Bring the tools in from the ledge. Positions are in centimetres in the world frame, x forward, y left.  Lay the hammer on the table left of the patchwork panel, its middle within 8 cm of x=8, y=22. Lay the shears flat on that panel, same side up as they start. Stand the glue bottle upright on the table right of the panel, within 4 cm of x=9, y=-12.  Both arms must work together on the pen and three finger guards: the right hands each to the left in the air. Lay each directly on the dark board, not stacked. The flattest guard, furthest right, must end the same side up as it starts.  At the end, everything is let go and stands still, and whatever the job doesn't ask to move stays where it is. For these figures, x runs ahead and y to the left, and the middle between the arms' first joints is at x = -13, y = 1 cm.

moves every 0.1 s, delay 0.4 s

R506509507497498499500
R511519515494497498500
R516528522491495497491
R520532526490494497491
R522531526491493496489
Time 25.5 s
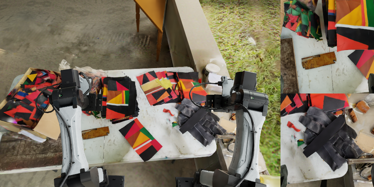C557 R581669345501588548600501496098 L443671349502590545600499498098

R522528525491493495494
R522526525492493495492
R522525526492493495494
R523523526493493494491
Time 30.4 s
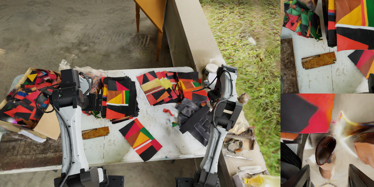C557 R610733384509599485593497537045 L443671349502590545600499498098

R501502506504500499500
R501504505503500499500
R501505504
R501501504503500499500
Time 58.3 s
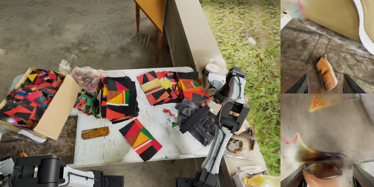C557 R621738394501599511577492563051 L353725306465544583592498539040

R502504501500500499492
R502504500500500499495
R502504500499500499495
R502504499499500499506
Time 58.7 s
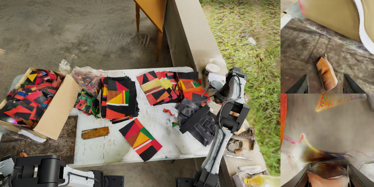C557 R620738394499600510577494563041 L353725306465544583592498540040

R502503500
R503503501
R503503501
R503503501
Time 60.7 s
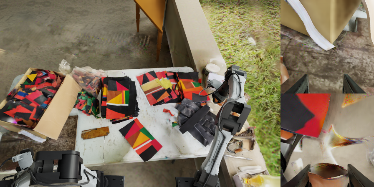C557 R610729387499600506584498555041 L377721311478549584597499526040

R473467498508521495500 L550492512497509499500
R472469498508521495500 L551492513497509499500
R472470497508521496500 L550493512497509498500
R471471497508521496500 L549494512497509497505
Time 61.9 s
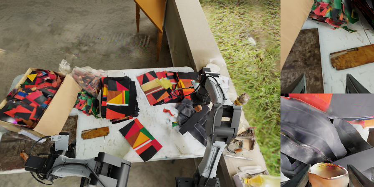C557 R576723375502600502600497509041 L418712326501555584600505496047

R470476492507521497500 L536497513496502495500
R470475491507521498500 L534497513496502496505
R471475491507521498500 L532496513497501497500
R471476490506522498500 L530496512499501498500
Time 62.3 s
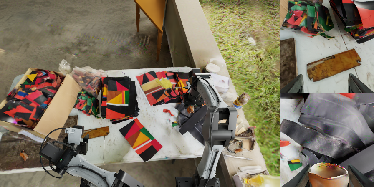C557 R567721372503600502600497495041 L431710331510557582599504485053

R471476490506522498500 L530495513500501498500
R470477490506522498500 L529494513502502498505
R471476490507521498500 L529493514504503497505
R471475490507521499500 L530492513506504497500
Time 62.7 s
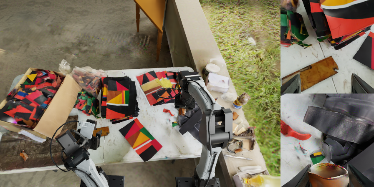C557 R555720368504600501598497479041 L446708335521559578597500474058

R471475490507521499500 L532490513508506497500
R470475490507522499500 L534489512510508496500
R469475491507522499500 L534488512511509495500
R468474492508521500500 L536489510513511493500
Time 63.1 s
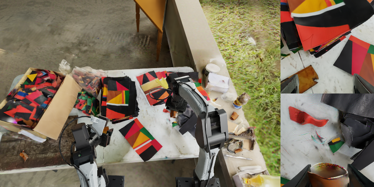C557 R543719362505600498592495461041 L461708338533560573592496462063

R468474494508521501500 L538489509514513492500
R467475494508522501500 L540488507516515491500
R468476494507521501500 L540485506517516490500
R477479497506517501500 L530483506515512491500
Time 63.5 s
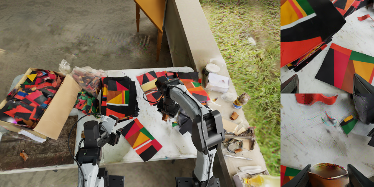C557 R532718357506600497584493447041 L473708340546554571586494449063

R481482498505515501500 L528481505515512491500
R483485499504514500500 L526480504514511491500
R482486499504512500500 L527483501513512492500
R482486499505510500500 L524484501512511493500
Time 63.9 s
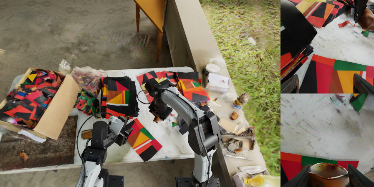C557 R523715354505600498576495435041 L484710340558547567577494437063

R487486499505509501500 L520483501512509493500
R490485501505508501500 L517483500511508493500
R491485502505507501500 L515485499510507494500
R491485502505506500500 L514485499510506494500
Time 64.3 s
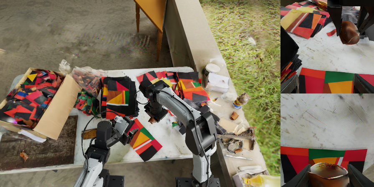C557 R518715352505600498568495427041 L491709341567539563570494429063

R490486502505506500500 L514486499509506495500
R491487502504505500500 L513488499508506495500
R493487503504504500500 L510487499508505495500
R495486503505503500500 L507488499507504496500
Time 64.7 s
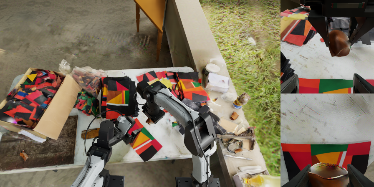C557 R515714350504600497564495423041 L495708341573534560565495424063

R497486503505502500500 L505488498506503496500
R497486503505502500500 L504489498505502497500
R498486504505502500500 L503491497505502497500
R498486504505501500500 L503492497504502498500
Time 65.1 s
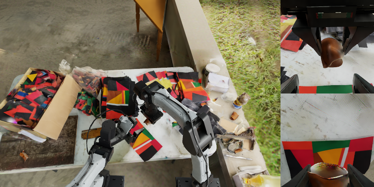C557 R513714350504600497561495421041 L498708342576530558561497421063

R499488504505501500500 L502492498504501498500
R501491503504500500500 L502493499503501498500
R503493502 L501495500
R502493502
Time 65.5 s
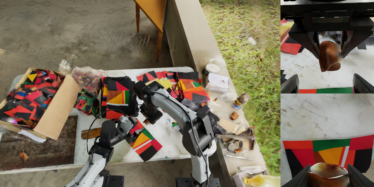C557 R512714350504600497560495420041 L499707342577529557561497421063

R501494501
R501494501
R500496501
hold
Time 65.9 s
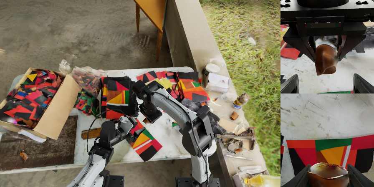C557 R512712350505600499560497420041 L499705341578525557560499420063

hold
hold
hold
hold
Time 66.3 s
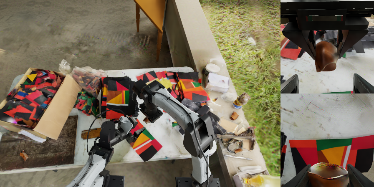C557 R512711350504600501560499420041 L499705341578525557560499420063

hold
L506505504
L512509508
L517511513
L517510517
L515504519504496500500
L514496519506496499500
L509491516506496498500
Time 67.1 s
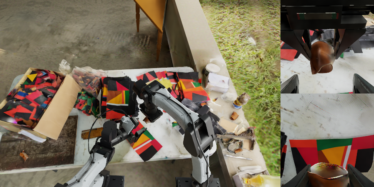C557 R512711351504600501560499420041 L502707342579527555557497418063

L505487514506496498500
L502484513507497498500
L502486511505498498500
L502488509504498499500
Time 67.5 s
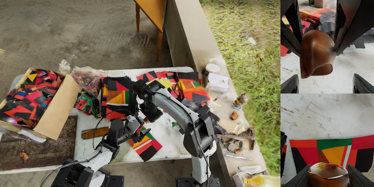C557 R512711351504600501560499420041 L507714344579531553557495418063

L502490509504498499500
L501491508503498499495
L501495505502499500495
L500498502501499500492
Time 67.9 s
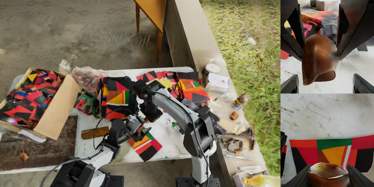C557 R512711351504600501560499420041 L507713345578528555558497419063

L500500500500500500492
L500501499500500500492
L500502499500500500492
L500502499500500500492
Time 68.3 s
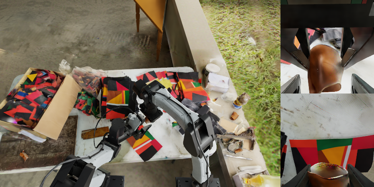C557 R512711351504600501560499420041 L508710347578526557559499420058

L500502499499500500492
L500502499499500500492
L500502499499500500492
L499502499499500500492
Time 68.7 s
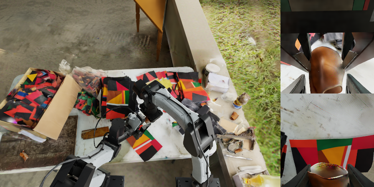C557 R512711351504600501560499420041 L508710348578525557560499420046

L499502499499500501492
L499502499499500501495
L499502499499500501506
R501501499499500499524 L499502499
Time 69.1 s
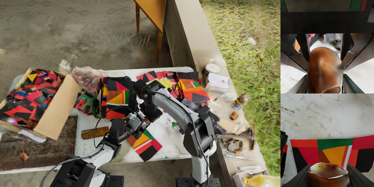C557 R512711351504600502560499420041 L508710348578525557560499420038

R501501499499500499524 L499502499
R501501499499500499515
R501501499
R501502499 L500498500
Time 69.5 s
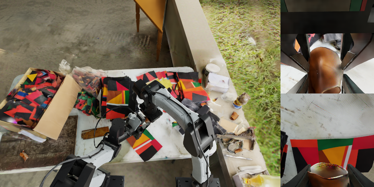C557 R512711351504600502560499420045 L508710348578525557560499420038

L500498500
R510499506 L489496493
R520496513 L478493486
R529494517 L467495484498496502500
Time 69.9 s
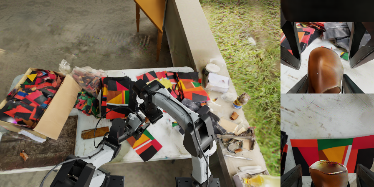C557 R512710351504600502560499420064 L508711347578527557560498420038

R535494519 L462502483493494504500
R537495515501497499500 L461513486487491507500
R536495512502495498500 L460520488482488509500
R537494509503493498500 L460521492480486510500
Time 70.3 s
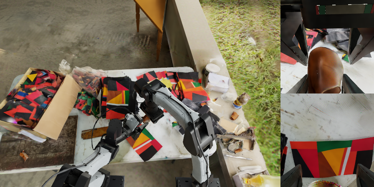C557 R516710354504600501559499420064 L502705346576522562563501422038

R540493507504493497500 L459515495481484510500
R542491507505492497500 L456511497482482510500
R542489509507492497500 L455511496483481509500
R541490510507492496506 L455512495484482508500
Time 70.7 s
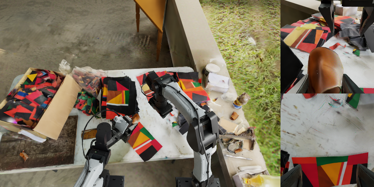C557 R527710359505600500560497420064 L489704343565531569573499432038

R541491509507492496506 L455511493486482508500
R541492510506492496500 L456510491488484507500
R541492509506492496500 L457508490490485506500
R541491510507492496500 L458508489492487505500
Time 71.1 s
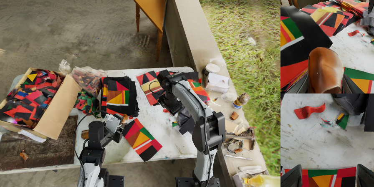C557 R538709361507600501564496423065 L476705343549543576585497447038

R541491509507492496500 L461506487494489504500
R541490510507492496500 L465504486496491503500
R541490510507492496500 L468503485498493502500
R541491510507492495505 L470503485500495501500
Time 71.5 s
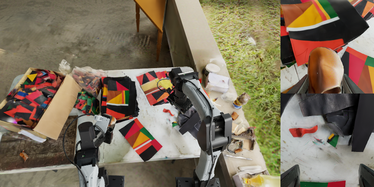C557 R550709364509600503568496427069 L460707341529554579594498467038

R540491510507492495505 L470503485501496500500
R540490510507492495500 L473503486502498500500
R540490510507492495500 L475504486503500499500
R541489511508492495500 L475503487504501499500
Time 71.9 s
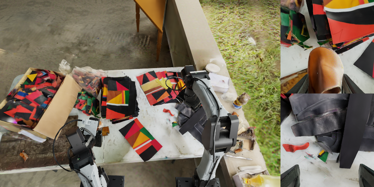C557 R563708367511599506572496430070 L445709337511559580599501486038

R541489512508492495500 L475502488506501499500
R541488513508492495505 L474500489507501500500
R541488514508492495505 L473499490508500501500
R541487517508492495500 L471497491508500502500
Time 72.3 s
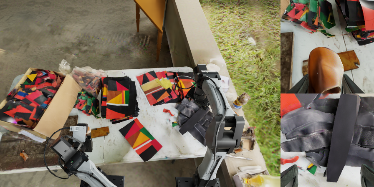C557 R575708369513599508575496434073 L431712330500560580600501499038

R540490518508492495500 L470497491509499502500
R540493518507492495500 L466497492509498503500
R540496517506492495500 L464497493509497503500
R540495517506492495500 L462496494509496504500
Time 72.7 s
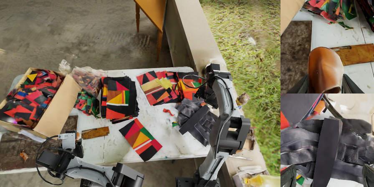C557 R587706370514598512579496438077 L420716324494560580600500508038

R540494518507492496500 L460496495509495504500
R540493518507492496505 L459497495509495504500
R539493518507492496505 L458497495509494503500
R539494518507492496500 L456497495509493503500
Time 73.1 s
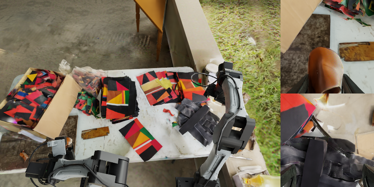C557 R600705373517597516582495443077 L409719319489557581599498515038

R539494518507492496500 L456497496509493503500
R540494518507492496500 L455498496509492502500
R540493518507492496500 L455499496509492501500
R540493517507492496500 L454500495508492501500
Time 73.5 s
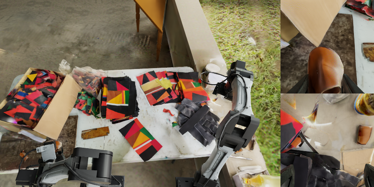C557 R612704376519596519585494447081 L396721316481554582597499523038

R539493517507492496500 L454502495508492501500
R538494515506493497506 L460510497508493501500
R535495514505493497506 L467515498507495500500
R525497511504494498500 L478513499506497500500
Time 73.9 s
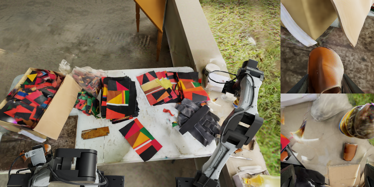C557 R625703380521595523587493452081 L383724313472551581595500532038

R520498508503494499500 L484511500505499501500
R517497507503495499500 L488509501505500502500
R518496508504496499500 L492511501504500501500
R517497506503497499500 L494510501504501500500
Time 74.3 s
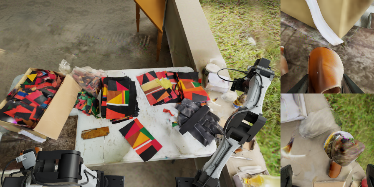C557 R637702384523593529589492456086 L372729312466549580592499539038

R514498506503497499500 L497508502504501499500
R510501505503497500500 L499508502504501499500
R508504504503498500500 L500508502504501499500
R509504505503498500500 L501509502504501498500
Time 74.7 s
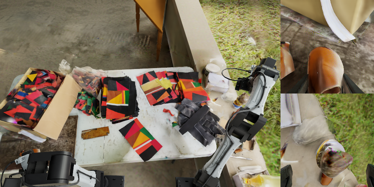C557 R643702386523592530591491460086 L368733311464548580591500541038

R510506506503498500500 L503511502504501497500
R510506507503499500500 L505510502504501497500
R509503507504499499500 L505508502504501497500
R507499507504499499500 L506506502504501497500
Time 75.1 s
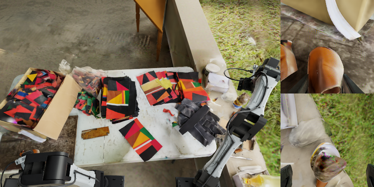C557 R645702386522592531592491462086 L366735311463547580591502541038

R505496507505500499500 L508507502504501496500
R505496507505500499500 L509507502504502495500
R505496506505500499500 L509507502504502495500
R506496506505500499500 L508505502503501495500
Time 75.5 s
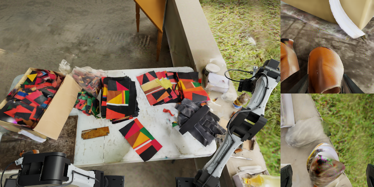C557 R647705386522593530592491463086 L366736311462546580591503541038

R505497505504500499500 L507504502502501496500
R503496504 L506504502502501497500
R501497502 L505504501501501497500
R499498501 L504503501
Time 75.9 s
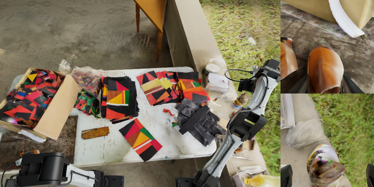C557 R647705386521593531592491463086 L366737311463545581591502541038

R499498500 L503503501
R499496499 L503503500
R499494500 L503503500
R500495500 L502503500
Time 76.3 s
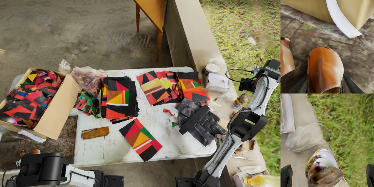C557 R648705388522592534592492462086 L367737311464544582592500540038

R499495499 L502502500
R499495499 L501502499
R499495500 L501502499
R500496500 L501502499
R500497500
R500498500
R500498500
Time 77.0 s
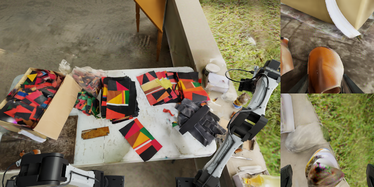C557 R648705388522592534592492462086 L367737311464544583592500540038

R500498500
R500498500
hold
hold
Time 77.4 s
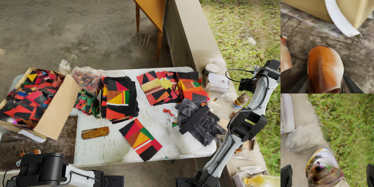C557 R648705387522592534592492462086 L368737311465544583592498540038

hold
hold
hold
R498505496497500501500 L498500500500499501518
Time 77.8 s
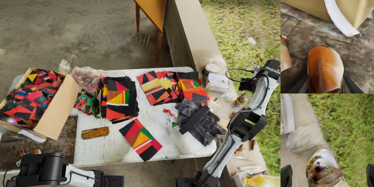C557 R648704388522591534592492462086 L368737311465544583592498540038

R497510493495500503500 L499500500500499500518
R496515491494500504500 L497499500500499501511
R497522491493500505500 L497499499
R498530493492500506500 L498490496
R499536494491500506500 L499481494
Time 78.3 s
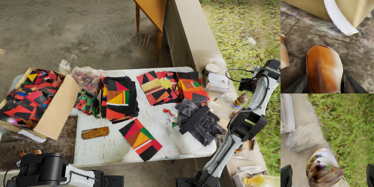C557 R648704387521592533592492463086 L368738312466545583592497539054

R500541495491500506500 L500472492
R501544497491500506500 L500466492
R501541497492500506500 L497466494500501505500
R501542497492500506500 L495468496501502506500
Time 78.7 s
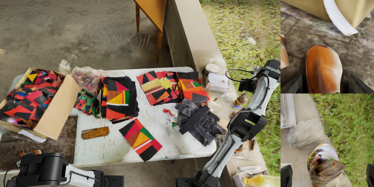C557 R647704385520593531593493463086 L369738311466545582592496540054

R501541496493501505500 L496471497501502506500
R501540496493501505500 L496472496501502506500
R501536497494501504500 L495473498501502507500
R503529499496501502500 L493476499501502508500
